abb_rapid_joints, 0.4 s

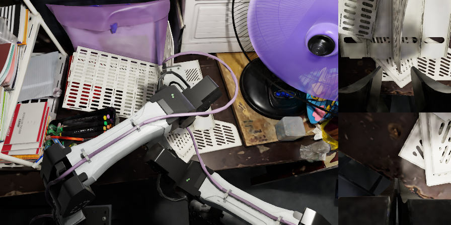R joints 53 61 28 -28 8 15, 146 -61 52, 42 31 -86, 59 -81 -1, 0. L joints -56 114 106 -65 -31 -59, 291 -92 165, 56 8 -83, 14 -99 0, 45. Camera 29 -64 821, 37 -2 -93, -5 -100 0
T_ROB_R: MoveAbsJ [53.2,60.7,28.4,-27.6,8.5,15.0], vmax, fine, tool0;
T_ROB_R: g_MoveTo 0.0;
T_ROB_L: MoveAbsJ [-56.0,114.4,106.3,-65.4,-30.5,-59.4], vmax, fine, tool0;
T_ROB_L: g_MoveTo 45.0;

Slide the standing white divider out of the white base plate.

T_ROB_L: MoveAbsJ [-54.5,114.8,103.0,-60.9,-30.2,-57.7], vmax, fine, tool0;
T_ROB_L: g_MoveTo 44.5;
